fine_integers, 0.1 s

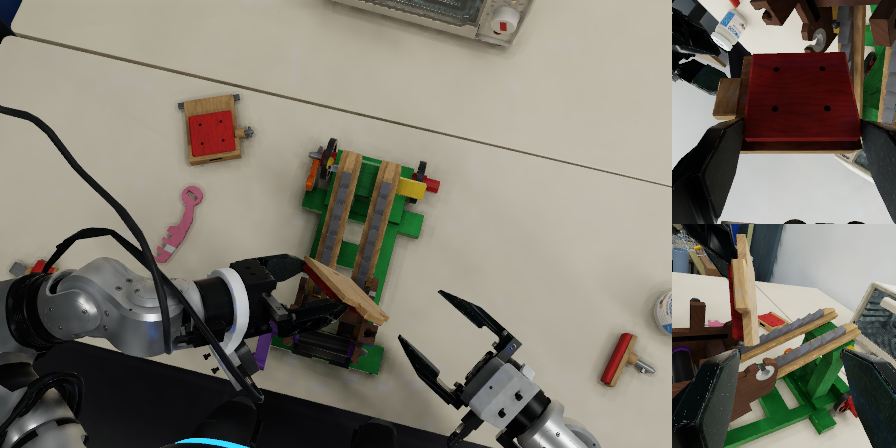R 232 -111 182, 51 86 -5, 84 -48 25, 55. L 239 0 194, 42 -73 -54, 51 68 -52, 66. Camera 143 -40 808, 25 6 -97, 23 -97 0
23184,-11139,18181,-15679,-11778,-17238,5530,23906,-39,19386,4364,22714,-9588,6587

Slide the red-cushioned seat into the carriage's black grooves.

21580,-9992,17695,-14995,-12981,-16824,5448,24297,62,19760,4105,22613,-9671,2533
